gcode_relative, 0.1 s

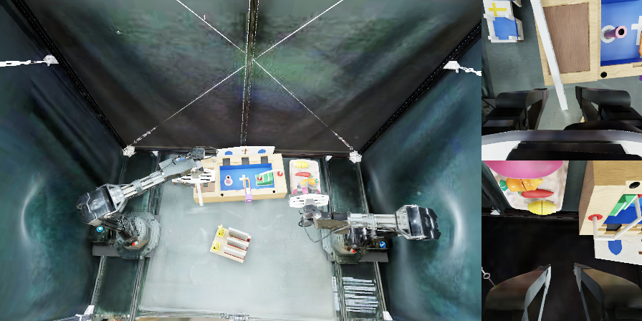R 190 -253 208, 80 4 -60, -6 100 -2, 24. L 182 185 184, 4 -2 -100, -1 -100 2, 35. Camera -198 29 1249, 43 -2 -90, 2 -100 3

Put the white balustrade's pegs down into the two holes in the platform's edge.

T1 G91 G1 X-1.0 Y1.9 Z0.6 A-0.2 B0.1 C0.7 S24.0
T2 G91 G1 X7.3 Y3.4 Z-1.3 A0.2 B0.5 C2.8 S35.1
